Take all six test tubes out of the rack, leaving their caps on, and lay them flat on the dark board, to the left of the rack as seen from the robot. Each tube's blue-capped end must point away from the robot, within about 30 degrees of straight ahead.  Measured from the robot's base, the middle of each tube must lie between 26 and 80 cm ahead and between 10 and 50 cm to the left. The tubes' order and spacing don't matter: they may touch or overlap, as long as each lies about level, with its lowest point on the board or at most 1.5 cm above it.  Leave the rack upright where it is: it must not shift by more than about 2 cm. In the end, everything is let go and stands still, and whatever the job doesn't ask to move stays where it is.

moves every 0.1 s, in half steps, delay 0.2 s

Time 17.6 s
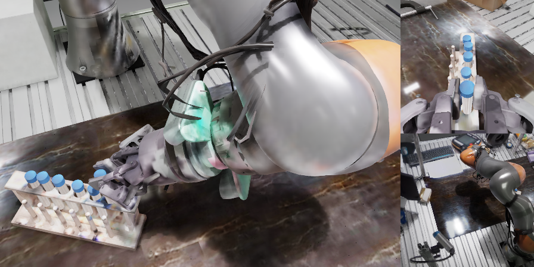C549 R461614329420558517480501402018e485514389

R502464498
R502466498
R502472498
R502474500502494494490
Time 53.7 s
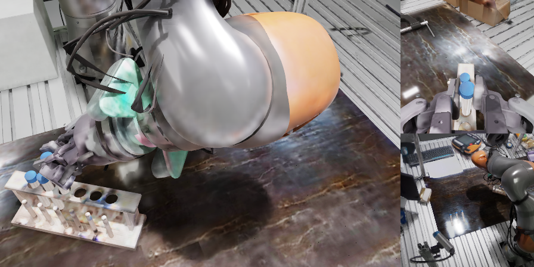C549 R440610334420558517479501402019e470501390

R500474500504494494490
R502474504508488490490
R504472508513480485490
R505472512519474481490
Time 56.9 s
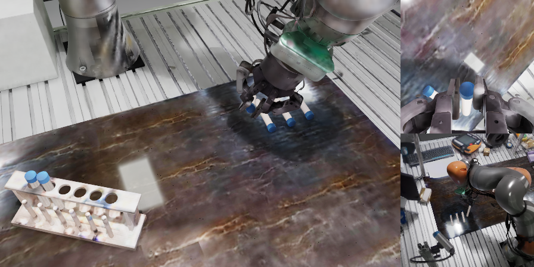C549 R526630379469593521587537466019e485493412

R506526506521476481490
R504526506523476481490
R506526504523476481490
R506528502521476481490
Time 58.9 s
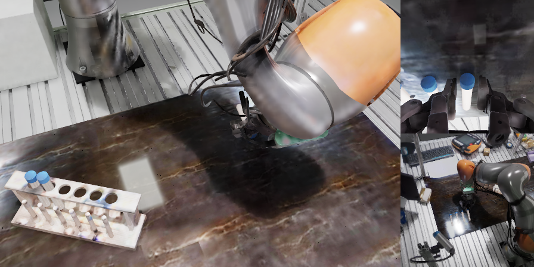C549 R529647382487586549597500526038e476508387

R500470498496508504500
R500472498490514510500
R498470498483518515500
R498472498479522517500
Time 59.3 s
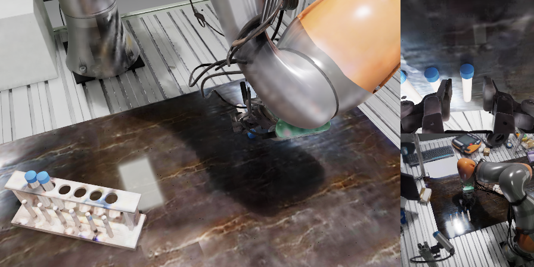C549 R529642382486587547598504520038e476505390

R498470498477524519500
R494470498477526519500
R496470496479524519500
R494470496479524519500
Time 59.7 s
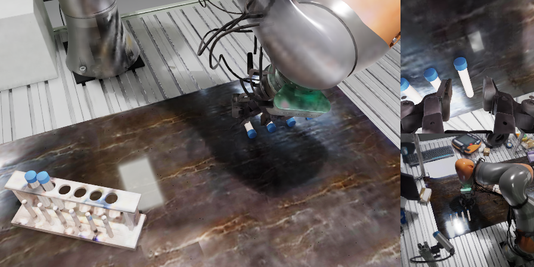C549 R528638382482591538598518503038e478499398

R494472496479524521500
R492470498479524521500
R494472498477524519500
R494470496477524519500
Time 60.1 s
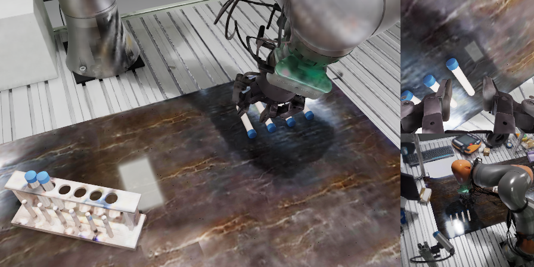C549 R527633381475593528593531480038e481495406

R490470498479524521500
R492472494479526519500
R492472494479526519500
R488472493479524521500
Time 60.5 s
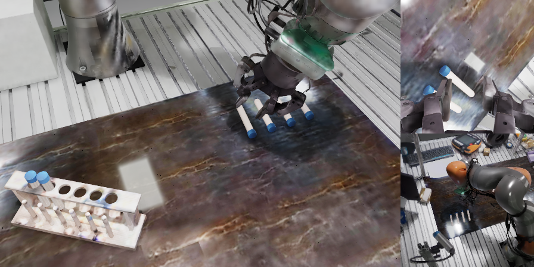C549 R525628380466592519582539457038e486493414

R490474494479524521500
R488476495479524519500
R492486496487514511500
R498496500
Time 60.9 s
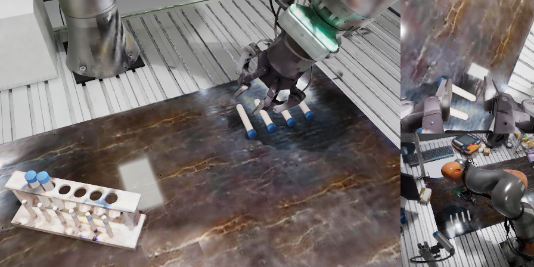C549 R523622378456589513566541437038e490494418

hold
hold
hold
hold
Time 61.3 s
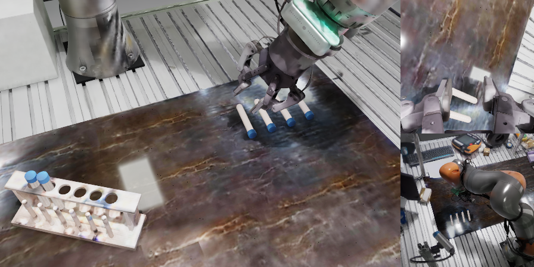C549 R523621378454588511562541433038e492495419

R486500489498504504500e498502494
R454502460492516510500e495506478
R409508426483530517500e486512457
R364508400475540527500e477516439
R331508390470548533500e467522424
R311506391468552537500e458526416
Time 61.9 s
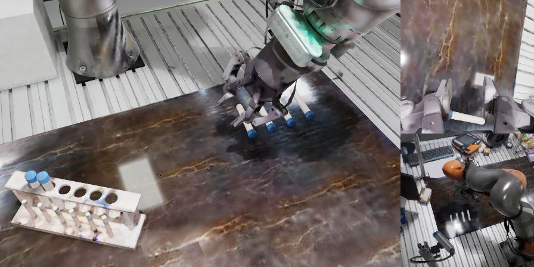C549 R510621367447584509547538421038e490496414

R294502398466552538500e450528414
R296500412464550536500e444526417
R309496433468544535500e441524427
R336494452475536529500e447522439
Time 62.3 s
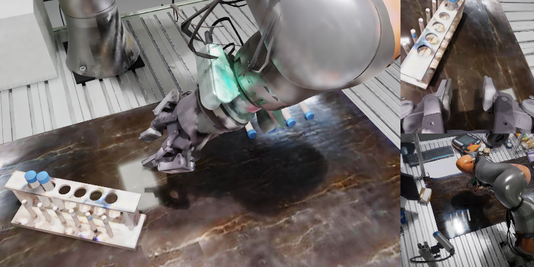C549 R472621344430571511506521402038e482501399

R373498470481526521500e456516454
R423498486489516514500e471510473
R470500499496506506500e487504487
R496502502
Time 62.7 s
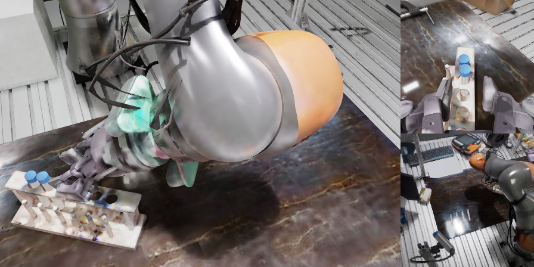C549 R442619334421559516481501402038e473504389

hold
hold
hold
R490510502
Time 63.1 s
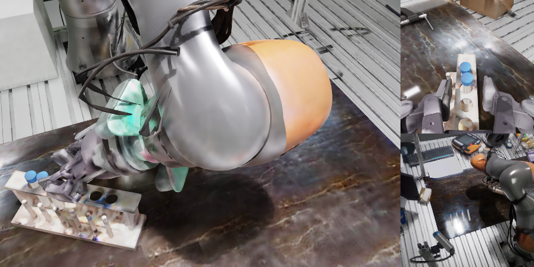C549 R440619334420557516480499402038e472505387

R482516503
R478520505
R476520505
R476520505
R476520505
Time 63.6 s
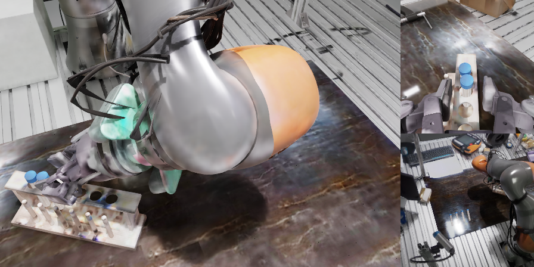C549 R437622335420558516480500402038e471505387

R480514503
R486510503
R492506502
R494504500
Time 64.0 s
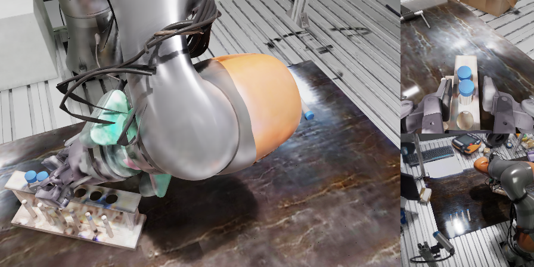C549 R433626336420558516480500402038e470505386

R496500498500500500462
R496500498500502500462
R498498498500500500464
R500496500500500500479
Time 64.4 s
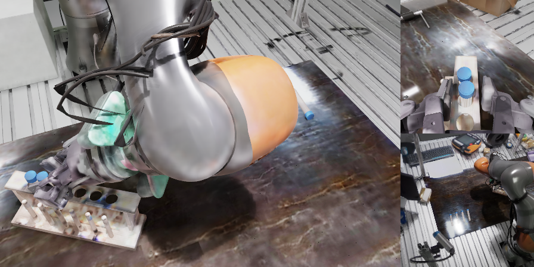C549 R433626336420558516480500402029e470505386

R502484500502500500482
R502472500500500500482
R502466498500500500482
R502466500
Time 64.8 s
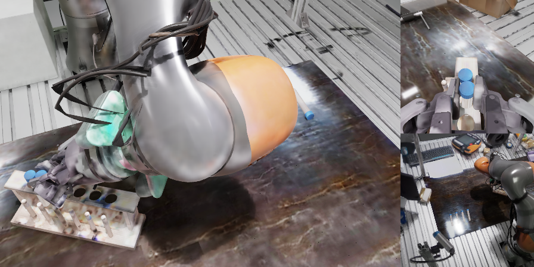C549 R432625336420558517480500402018e469505386

R502468500
R502466498
R502472498
R502472498
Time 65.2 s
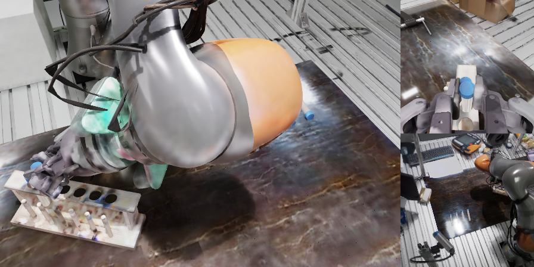C549 R432619336420557517480501402018e468502388

R500468500
R500464498
R502464498
R502466500
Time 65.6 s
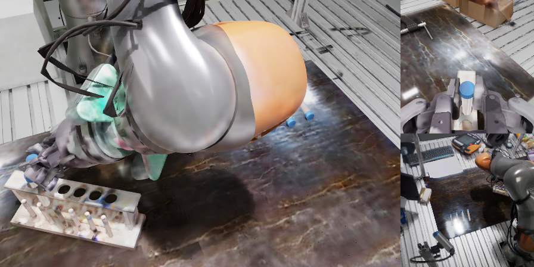C549 R432614336420557517480501402018e467499390

R502466498
R502472498
R502474500502494494490
R504472504508488490490
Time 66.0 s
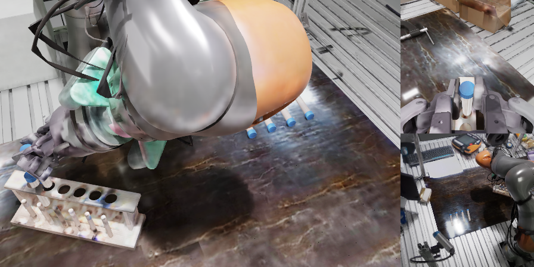C549 R432607336420558517480501402018e465496393

R506470508515480485490
R507472512519474479490
R504480508511486486490
R502488502
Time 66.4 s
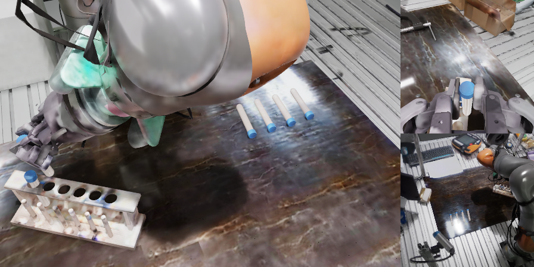C549 R433603337423562514491511401018e462491397

R504498502
R504500502
R504500502
hold
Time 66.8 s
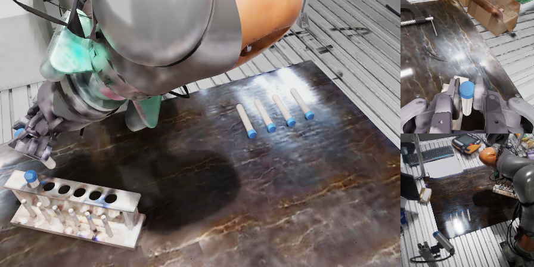C549 R433602338425565513495514401018e459488400

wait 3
R512504503502496498490e502498504
R542518510510488490490e512500507
R583536520519478481490e524500511
R619550530527470473490e535502516
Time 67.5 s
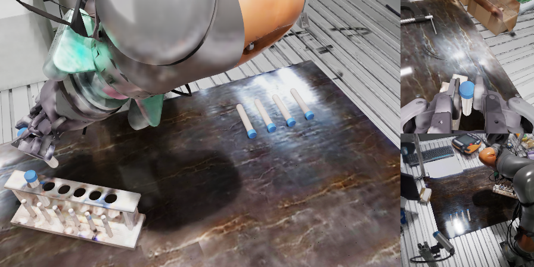C549 R435602338426566513497516401018e460488400

R646558543533462470490e545504520
R666562554534456466490e551506524
R675562568536450464490e553504530
R674554580534450464490e551506532
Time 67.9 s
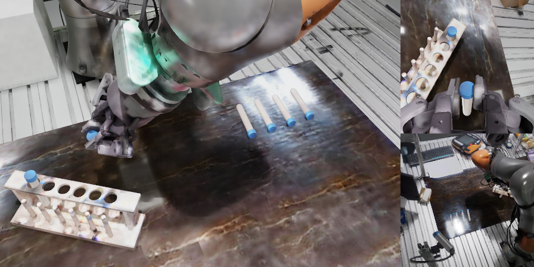C549 R460613347438577513525535410018e466488403

R668548584532452465490e549506532
R652540583527454469490e545506532
R629532576521462475490e539506528
R595522562517472481490e529504523
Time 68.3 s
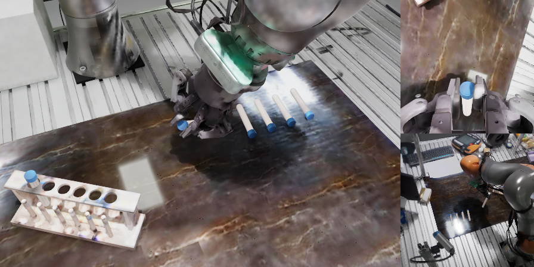C549 R499624366458589516567543440018e476489410

R558514537509482488490e519504515
R522506509502494496490e508502506
R504502500
hold
